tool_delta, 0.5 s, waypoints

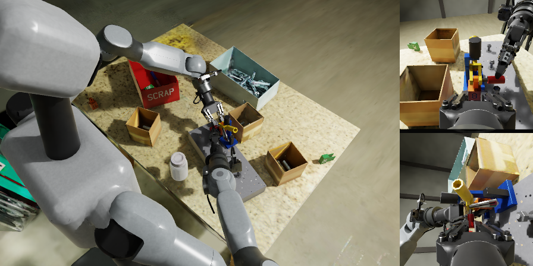R 58 926 736, -4 26 96, 15 96 -25, 15. L 94 969 768, 43 61 -66, -85 2 -53, 27. Camera 1045, 0 79 61, 100 0 0

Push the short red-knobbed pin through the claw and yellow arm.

R508500504500500500485 L500500500500500500473
